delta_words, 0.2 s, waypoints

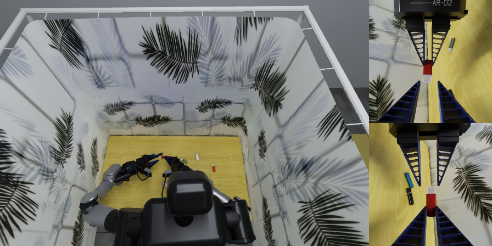R -127 1303 502, -74 30 60, 5 -87 50, 17. L -179 1301 497, 85 30 44, -5 87 -50, 33. Camera 1422, 0 86 51, 100 0 0

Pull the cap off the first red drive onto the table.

R right 0 close 17 L right 10 away 2 tipaway 0 close 5
